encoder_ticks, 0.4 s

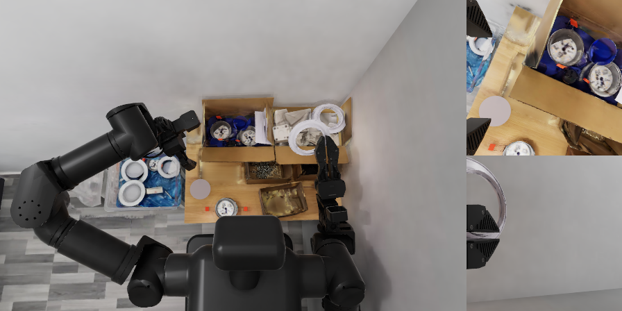R joints 42 -8 -10 -148 -9 -18 5, 367 -251 365, 87 13 47, 9 -99 10, 9. L joints 45 124 66 -120 88 74 -26, 390 179 211, 10 -21 -97, -92 -38 -1, 101. Camera 59 19 1176, 31 1 -95, -1 -100 -1
2528,1953,1935,360,1947,1847,2102,9,2560,3464,2802,687,3052,2885,1747,101

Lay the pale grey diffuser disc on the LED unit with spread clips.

2528,1953,1935,360,1947,1847,2102,0,2663,3498,2726,548,2890,2803,1748,97
